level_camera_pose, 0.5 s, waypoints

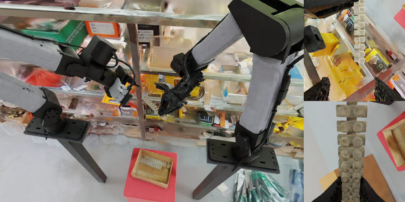R 40 535 367, -60 70 -39, 54 72 44, 21. L -70 476 428, 67 72 16, -60 66 -45, 50. Camera 1243, 0 78 62, 100 0 0
R510634342440570461554572544021 L482619357567572516440566455050

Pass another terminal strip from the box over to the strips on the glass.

R508628340436564458552576539007 L489624357568572514440565454050
